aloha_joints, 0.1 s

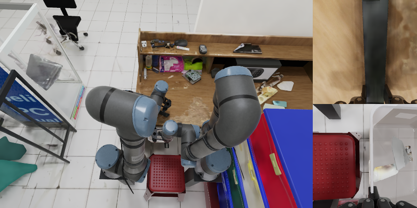R joints -4 -98 -159 -12 84 -4, 176 -34 -53, 10 1 -100, 100 0 10, 3. L joints -107 -102 -132 -33 101 98, 389 65 16, 11 17 -98, -90 43 -2, 28. Camera -191 44 1034, 52 -1 -86, 2 -100 2
[-1.868, -1.783, -2.306, -0.570, 1.770, 1.716, 0.31, -0.065, -1.717, -2.783, -0.205, 1.473, -0.070, 0.03]

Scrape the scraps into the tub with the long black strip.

[-1.865, -1.735, -2.368, -0.553, 1.776, 1.720, 0.00, -0.065, -1.717, -2.783, -0.205, 1.473, -0.070, 0.00]
